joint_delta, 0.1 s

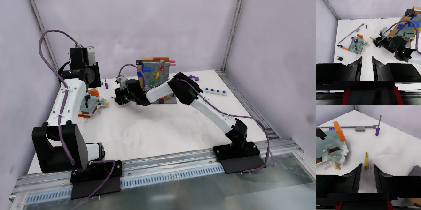R joints 49 154 112 26 8 2, 480 210 26, 73 63 -27, 66 -75 1, 38. L joints -3 49 54 -32 0 0, 288 291 268, 90 -4 -44, -4 -100 0, 30. Camera -472 137 727, 76 -14 -63, -17 -98 0

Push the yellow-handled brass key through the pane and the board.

R501510514506496504501 L500500500500500500501
